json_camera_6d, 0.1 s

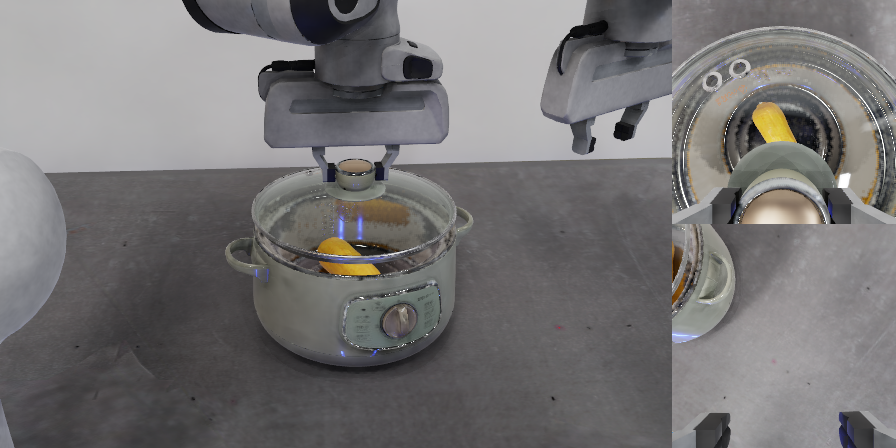R 294 -96 724, -1 88 47, 82 -27 51, 59. L 22 -60 752, 0 88 47, 100 -4 7, 46. Camera 506, 0 -88 -48
{"right": {"position": [0.294, -0.096, 0.724], "rotation": [-0.575, -0.392, 0.718, 0.818, -0.267, 0.510], "gripper": 0.059}, "left": {"position": [0.022, -0.060, 0.752], "rotation": [-0.075, -0.473, 0.878, 0.997, -0.036, 0.066], "gripper": 0.046}}

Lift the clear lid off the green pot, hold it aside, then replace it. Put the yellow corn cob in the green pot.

{"right": {"position": [0.294, -0.096, 0.724], "rotation": [-0.575, -0.392, 0.718, 0.818, -0.267, 0.510], "gripper": 0.060}, "left": {"position": [0.024, -0.055, 0.754], "rotation": [-0.075, -0.475, 0.877, 0.997, -0.034, 0.066], "gripper": 0.039}}
